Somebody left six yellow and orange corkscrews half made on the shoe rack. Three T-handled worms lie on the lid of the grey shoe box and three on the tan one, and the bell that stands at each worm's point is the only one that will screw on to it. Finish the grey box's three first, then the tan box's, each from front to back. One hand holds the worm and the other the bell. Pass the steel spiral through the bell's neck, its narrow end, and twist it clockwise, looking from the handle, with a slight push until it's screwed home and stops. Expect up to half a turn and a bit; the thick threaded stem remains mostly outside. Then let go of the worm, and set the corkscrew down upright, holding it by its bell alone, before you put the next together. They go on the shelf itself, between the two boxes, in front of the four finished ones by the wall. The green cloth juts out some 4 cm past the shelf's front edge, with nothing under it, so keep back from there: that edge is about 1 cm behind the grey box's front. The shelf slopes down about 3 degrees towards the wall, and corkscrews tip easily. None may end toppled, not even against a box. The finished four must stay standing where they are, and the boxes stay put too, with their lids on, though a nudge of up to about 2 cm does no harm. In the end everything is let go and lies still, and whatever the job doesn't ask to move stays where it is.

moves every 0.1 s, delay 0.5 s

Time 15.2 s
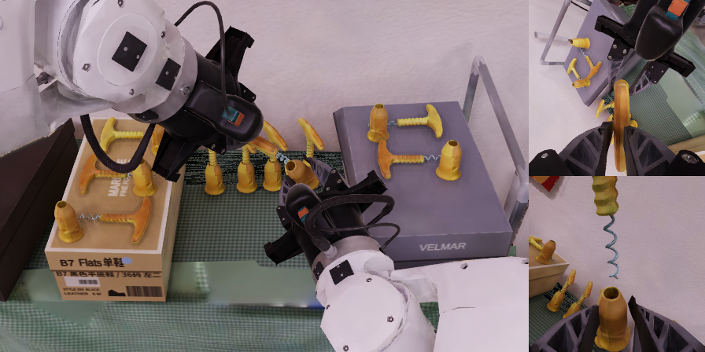C544 R508632390473509596581448528029e590588304 L494608375541579546450561439013e423545282

hold
L501502502
L502504503
L503507503
L504508503
L504507503
L503506503
L503504502
L502504501
L502503501
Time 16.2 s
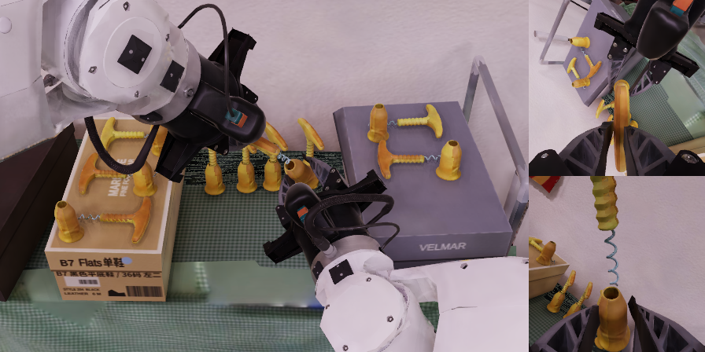C544 R508632390473509596581448528029e590588304 L495609377541579546451562438013e423545283

L502503500
L502502500
hold
hold
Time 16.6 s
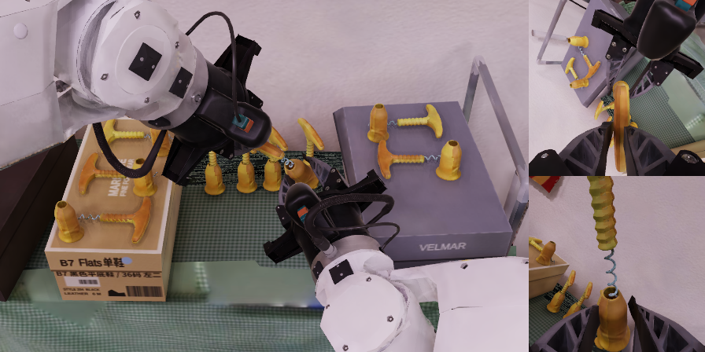C544 R508632390473509596581448527029e590588304 L496611377541579546451561438013e424546284

hold
hold
L503504503500501499490
L505507505
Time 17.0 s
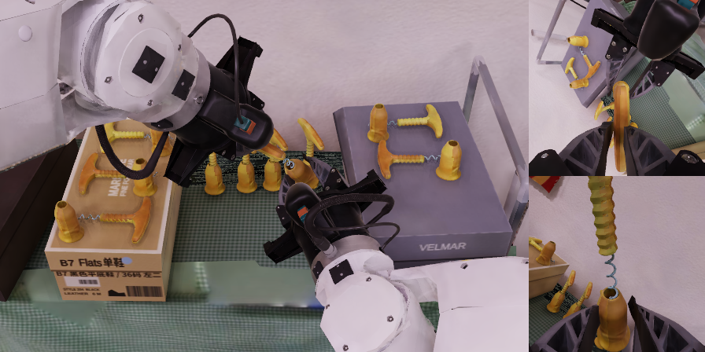C544 R508632390473509596581448527029e590588304 L497612378541579546451561438013e425546285

L507511507499500502490
L509512508499499504490
L509510505499498504490
L506507503499498504490
L504506504
L503506504
L502504503502505503490
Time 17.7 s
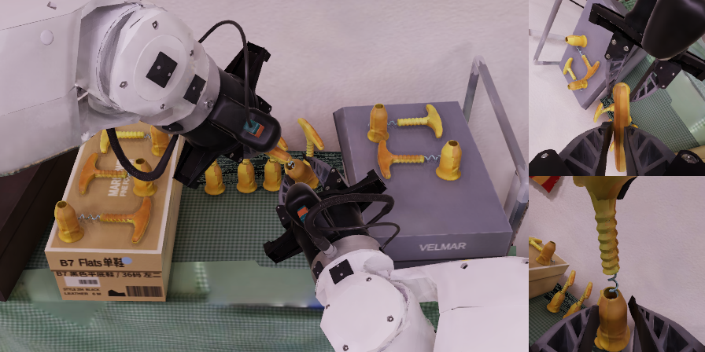C544 R508632390473509596581448527029e590588304 L499616380540580545450560438013e428547288

L501502503504510506490
L501502503505513507490
L501502502506514507490
L500502502506513507490
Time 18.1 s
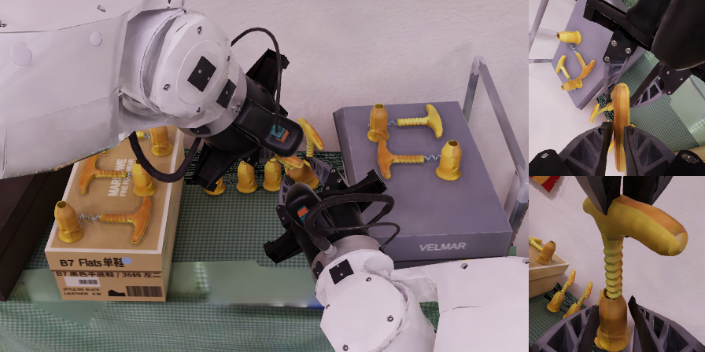C544 R508632390473509596581448527029e590588304 L501618381536582545448558437013e432546290

R498500499 L500502501506513508490
R498500499 L500501501506514508490
R498500499 L500501501506514508490
R498499499 L499501501506514507490
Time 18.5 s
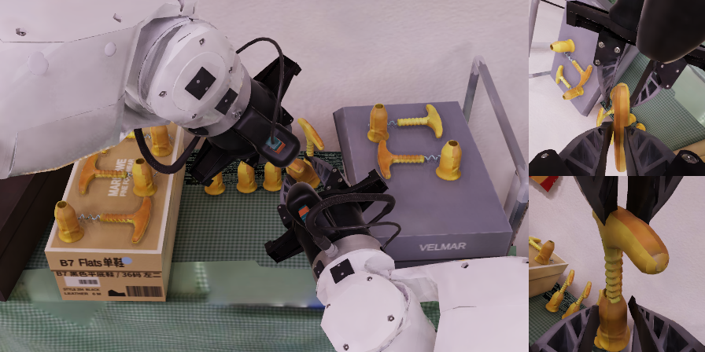C544 R509632390474509596581448527029e590588304 L502619382537582545432556453013e433546291

L499501501507514507490
R498499500 L499500501508516508490
R498499500 L499499500508519509490
R498499499 L499499500509520509490
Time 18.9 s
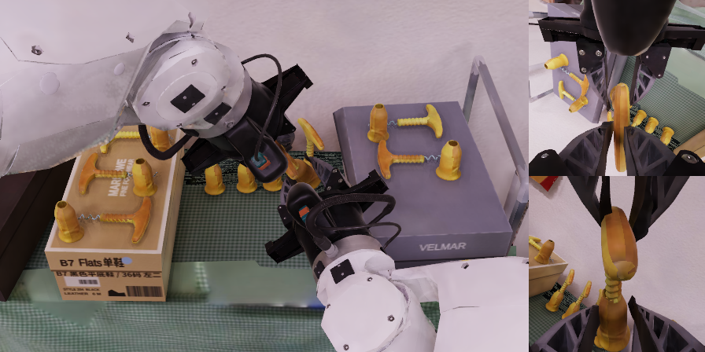C544 R509632390474510596581448527029e590588304 L503619382536582545418551473013e434546291

L499499500509520509490
L499499499509519509490
L500500500510519509490
L500500500510520509490
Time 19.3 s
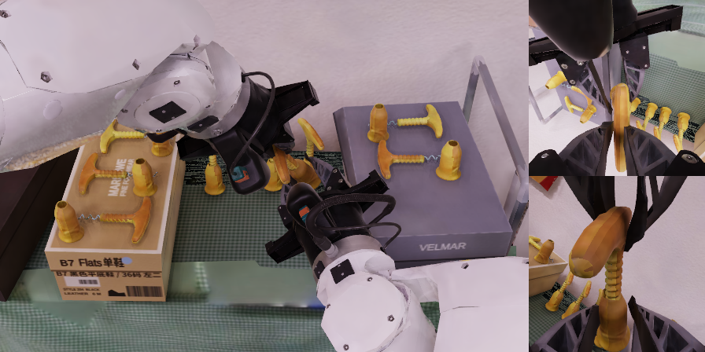C544 R509632390474510596581448527029e590588304 L503619382538581545410543498013e434546290

L500500500509520509490
L501500500509519510490
L501500500510519510490
L501500500508516509490
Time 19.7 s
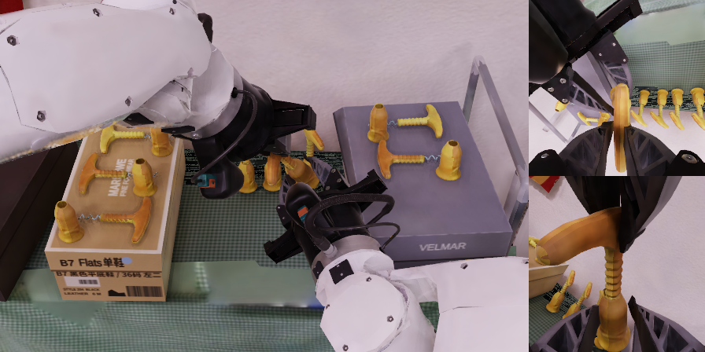C544 R508632390474509596581448527029e590588304 L503618382540580545409528531013e432546290

L501500499507513508490
L501500499504507504490
hold
hold
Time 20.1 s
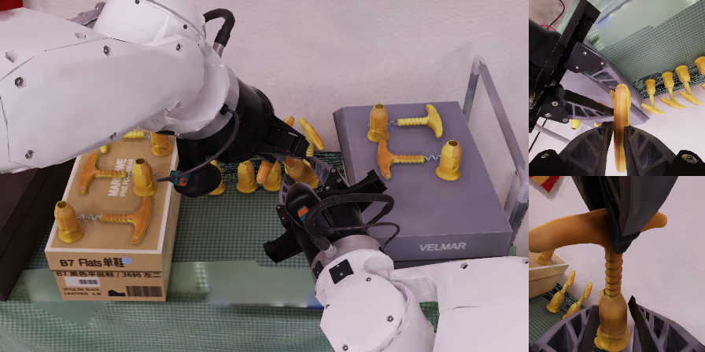C544 R508632390474509596581448527029e590588304 L503618382541579545423505563013e430548291

hold
L500500500500500500523
L500500500500500500523
L500500500500500500517
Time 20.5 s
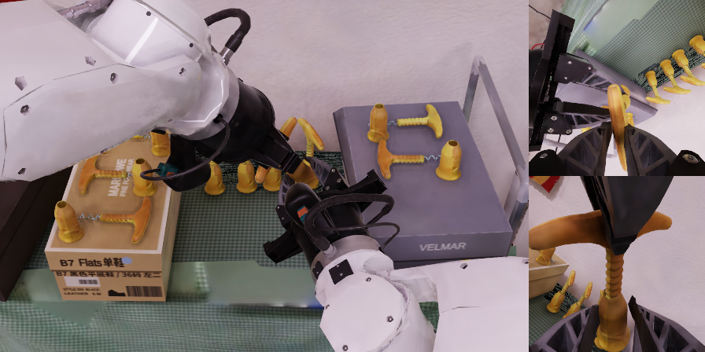C544 R508632390473509596581448527029e590588304 L503618382541579545430496572014e430548291

R502501502
R502501502
R502501501
hold
R500507504498500501490 L497494497
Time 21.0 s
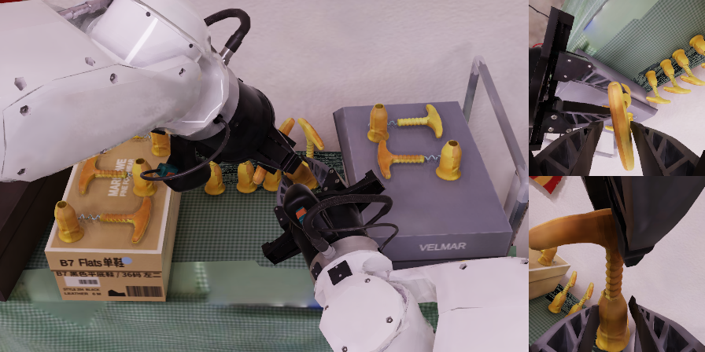C544 R507632389473509596580448528029e590588304 L503618382541579545430496572035e430548291

R499513507497500502490 L494489494
R484522514491500507490 L489479489
R470531518485500512490 L485473486
R460534522482500515490 L483469486
R456537524480500516490 L483470486
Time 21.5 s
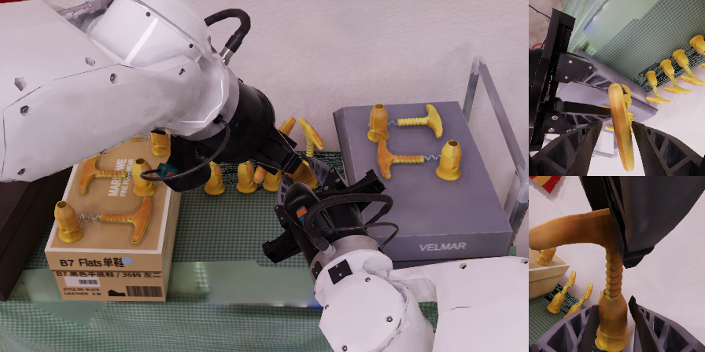C544 R508633390473510596581448528029e589589305 L503618381541580544430496572035e429547290

R457536525481501515490 L487476489
R461537524482501514490 L490482492
R470538522487501510490 L494491496e504492489
R479538520492501507490 L497497499e508492492
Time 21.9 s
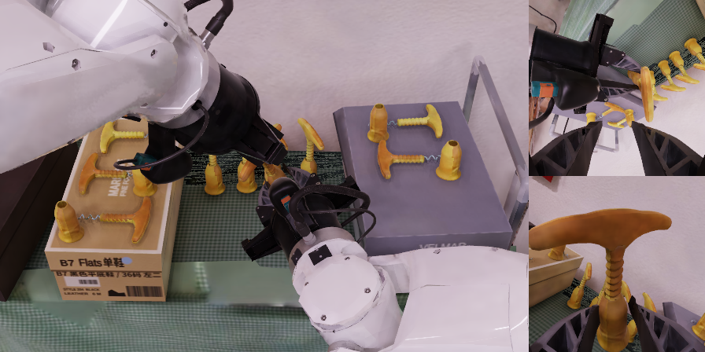C544 R497645397470525592588468537029e582595310 L498609376541580544431496572035e425545284

R488536514496500503490e478528501 L498500500
R495531511
R498522506
R499512502
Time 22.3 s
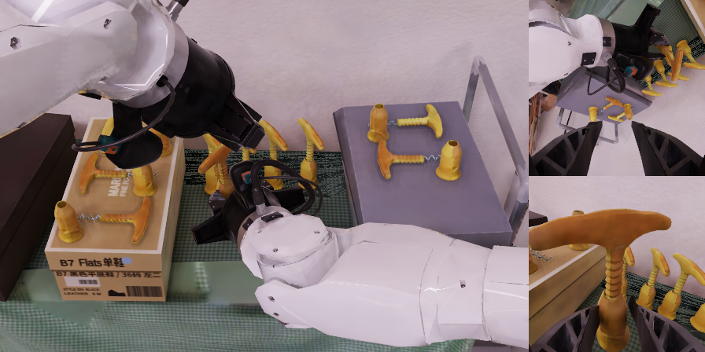C544 R482661407464540584591496541029e569605315 L494601372542579544431496572035e422543278

R500507500 Le508495497
R500506500 Le509494496
R500504500
R500502500
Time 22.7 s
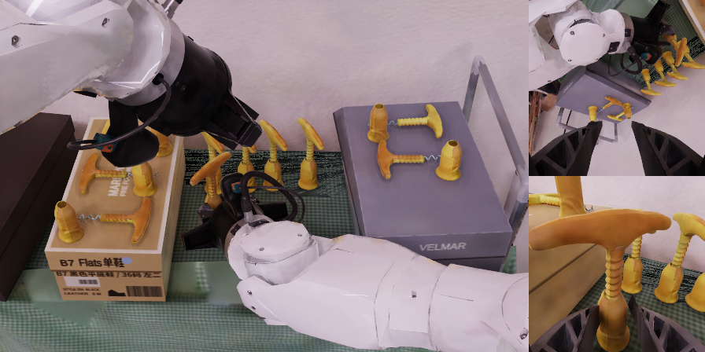C544 R478673412463542583591501541029e561613315 L494601372541579545430496572035e424541276

R500502499
R500502499
R500502499
hold
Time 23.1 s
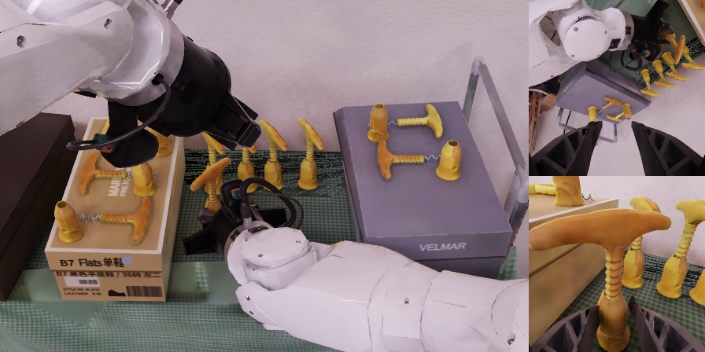C544 R478675412463542583591501541029e560615315 L494601372541579545430496572035e426540276

hold
hold
hold
R500501499500500500514
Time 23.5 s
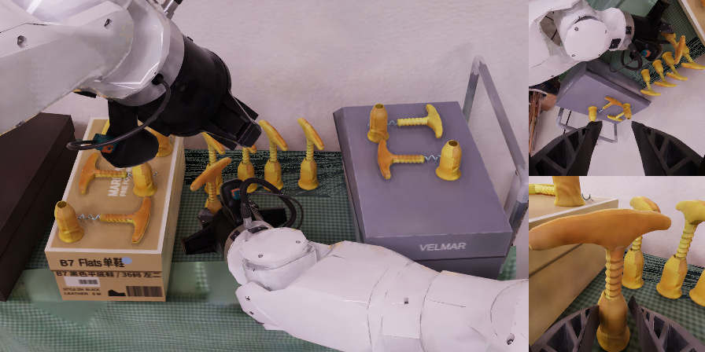C544 R478675412463542583591500541029e560615315 L494601372541579545430496572035e426540276

R500501499500500500511
R500501499499500500509
R500496502
R500495502
R500497502
R503495494
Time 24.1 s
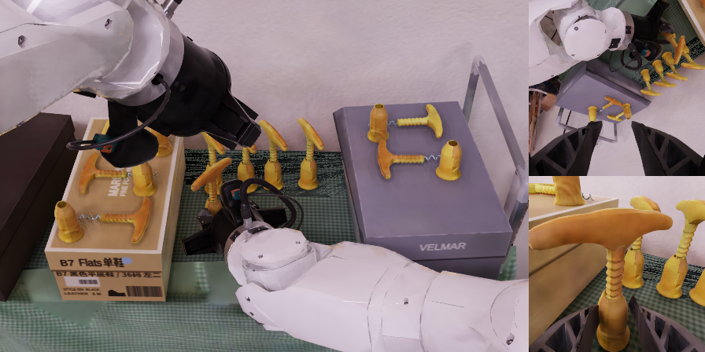C544 R478676411463543583591500541039e560615315 L494601372541579545430496572035e426540275

R507491487
R511487477
R514483470
R521475476497502498500
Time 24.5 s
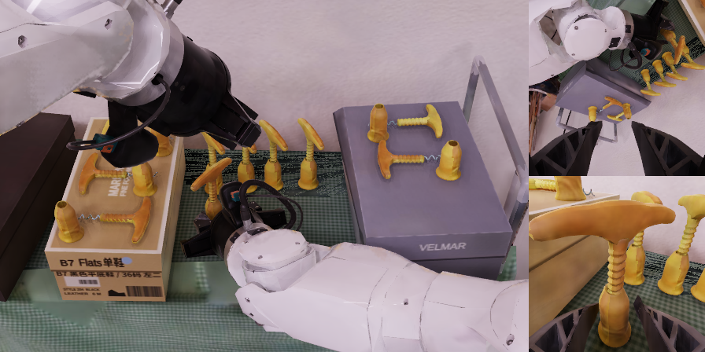C544 R478676411463543582591500541039e560615315 L494601372541579545430496572035e426540275

R528469485494505495500
R535460506490508493500
R538459519486510491500
R547459522488512493500
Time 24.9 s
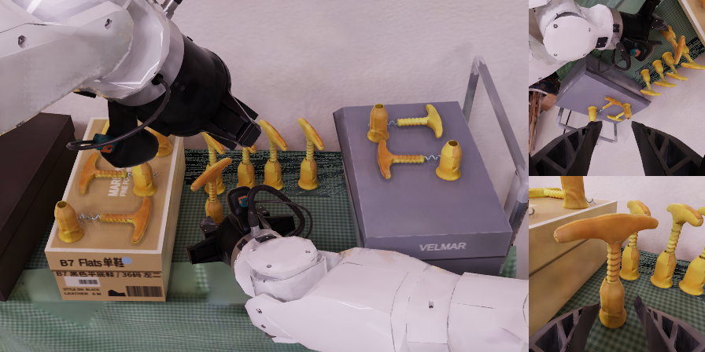C544 R482671403464543583592501540039e568610314 L494601372541579545430496572035e426540275

R551466515489511495500e512483495
R557476506490510497500e521491491
R558479501492510500500
R558484497492509500500
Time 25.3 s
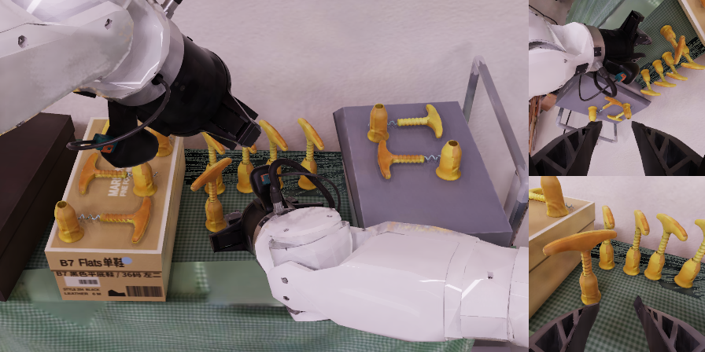C544 R497659402478560577595496530039e577601312 L494601372541579545430496572035e426540275

R556485496493508500500
R544488497495506500500
R533491498496505501500
R517495499498503501500
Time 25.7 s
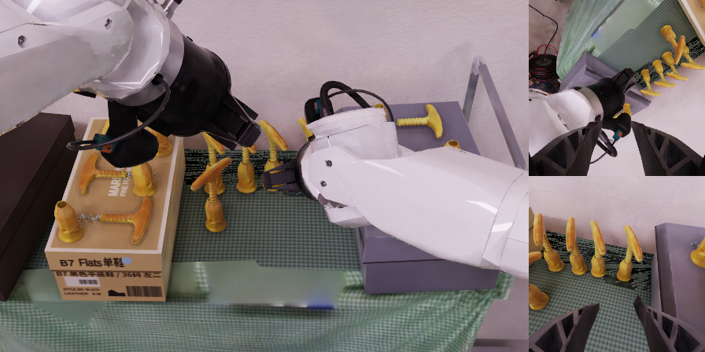C544 R516649404491571570598495518039e581594310 L494601372541579545430496572035e426540275

R507497501
hold
hold
R499504503
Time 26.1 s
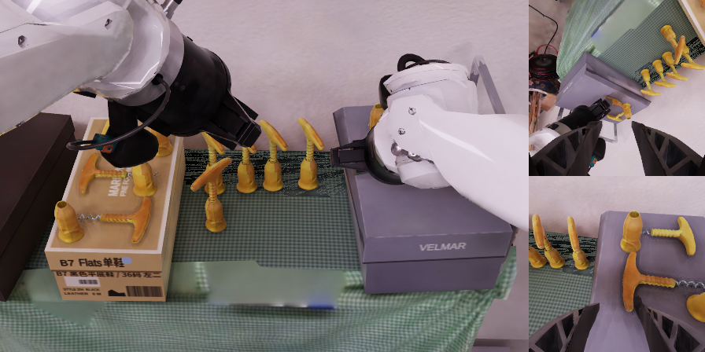C544 R537644402498578562600497508039e590591305 L494601372541579545430496572035e426540275

R499508507
R499515511
R500519514
R500518511
R500514508
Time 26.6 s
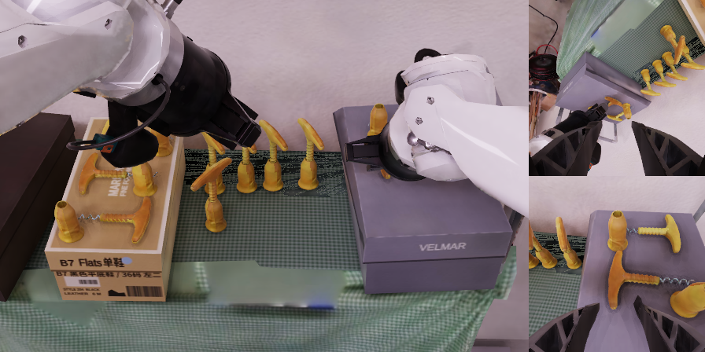C544 R539644403498578562600497506039e591591304 L494601372541579545430496572035e426540275

R500508505
R501504502
R501502500
R500502499
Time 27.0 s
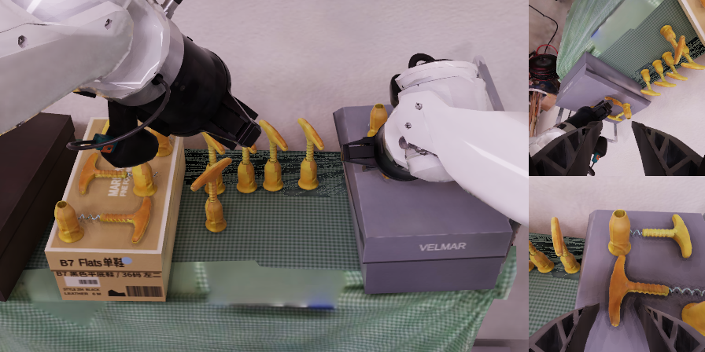C544 R539649408498578562600497506039e588593306 L494601372541579545430496572035e426540275

R500502499
hold
hold
hold
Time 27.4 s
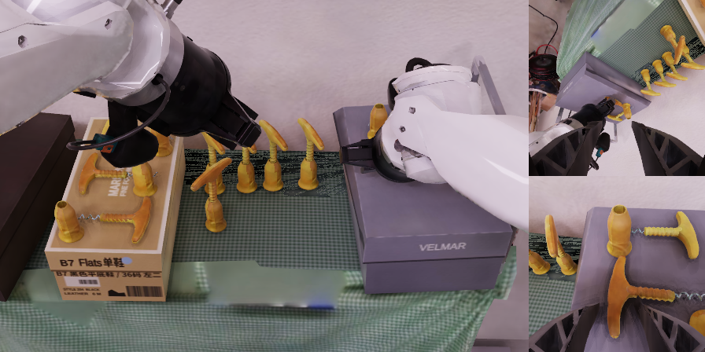C544 R539651409498578562600497506039e587594307 L494601372541579545430496572035e426540275

hold
R500500500500499500460
R500500500500499500460
R501500500500500500475
R501500500500500500486
R501500500500500500486
R500500500500500500486
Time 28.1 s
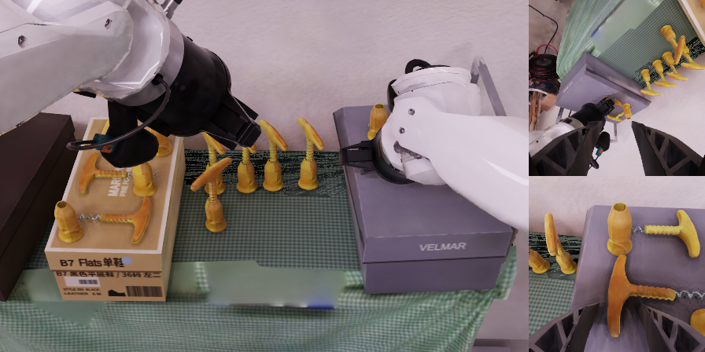C544 R539651409498578562600497507032e587594307 L494601372541579545430496572035e426540275

R499488503 L499499501496493496500
R499475505 L498499502492486491500
R494456508502500502490 L496498505488478487500
R491444508503500504490 L495497505485472483500
R476447491508498516490 L495497505488476487500
R463455475513497527490 L495498504491482491500e517492495
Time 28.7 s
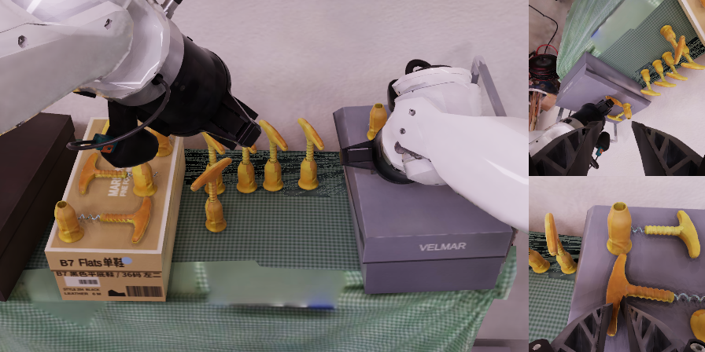C544 R539651409498579562600497507014e587593307 L494601372542579544427500569035e427540275

R459468460515495532490 L497499502496491496500
R456474455516495534490 L497499502
R456480452516495535490
R455480451516494535490
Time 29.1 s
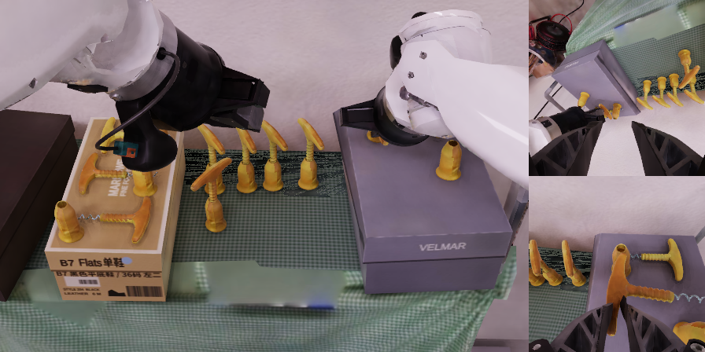C544 R536634410493576564600503507014e587589306 L493601373544579543413526541035e430538274

R457483451515494533490
R457483452515494533490
R465489461511495526490
R472495470507496519490
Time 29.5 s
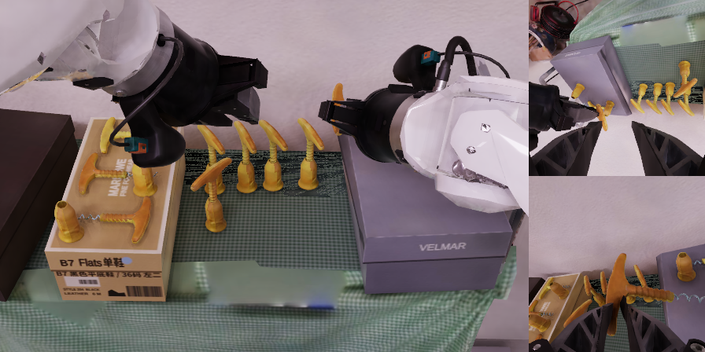C544 R515618394455540580583551521014e604597294 L493600374543579544410533529035e433536273

R484497485504498510490
R493502494
hold
hold
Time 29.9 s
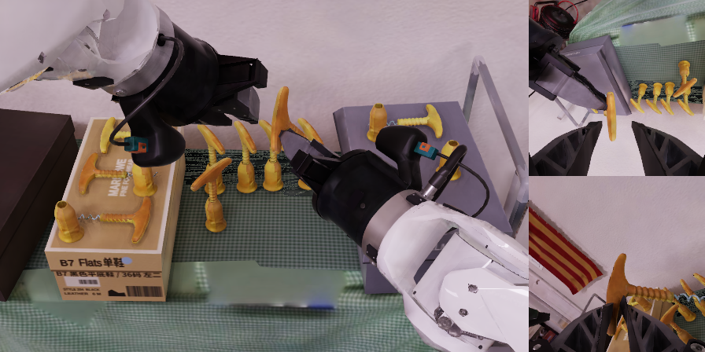C544 R500610378441500581554574539014e608607288 L492600374543579544410533529035e433536273

hold
L503505502499501500500
L506510505498501501500
L510517508497502502500
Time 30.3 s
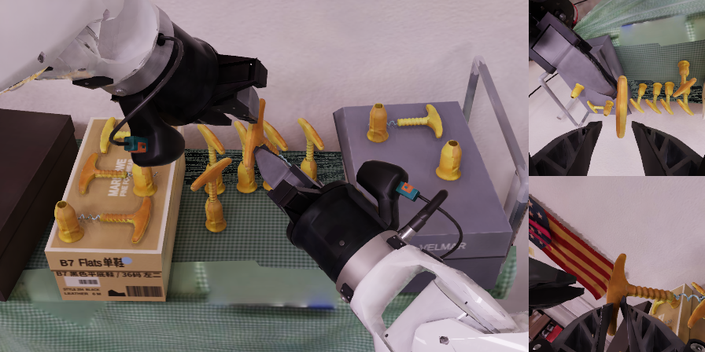C544 R495609372440489579544578544014e607612289 L492600374543579544410533529035e434537273

L512521510496503502500
L511519509496503502500
L509515507497503501500
L506508503
L503503501
